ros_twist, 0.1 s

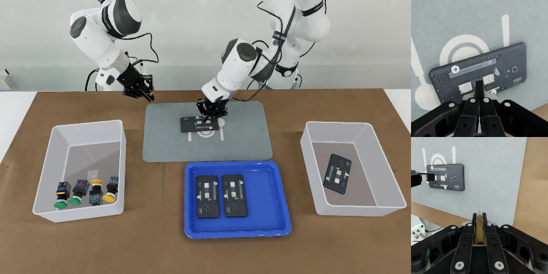R 319 -208 115, -3 47 -88, 6 -88 -47, 11. L 362 4 37, -1 -35 -94, -12 -93 35, 0. Camera 1037 -33 853, -58 3 -81, 3 100 2

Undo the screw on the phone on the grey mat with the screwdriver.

right_twist: {linear: {x: 0.000, y: 0.000, z: 0.000}, angular: {x: 0.00, y: 0.00, z: 0.00}}
right_gripper: {position: 0.000}
left_twist: {linear: {x: 0.002, y: 0.009, z: 0.009}, angular: {x: -0.17, y: -0.41, z: -0.77}}
left_gripper: {position: 0.000}
